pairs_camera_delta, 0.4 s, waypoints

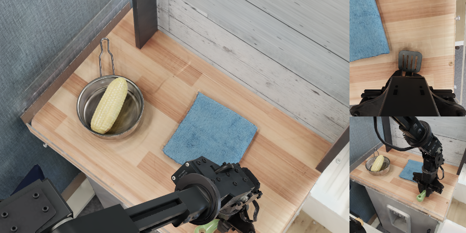R 61 136 744, -1 40 92, 71 65 -28, 17. Camera 766, 0 -39 -92

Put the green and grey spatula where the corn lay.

position x=+0 y=+5 z=+10 rotation rx=-0.1 ry=-0.4 rz=+0.6 grip=-17
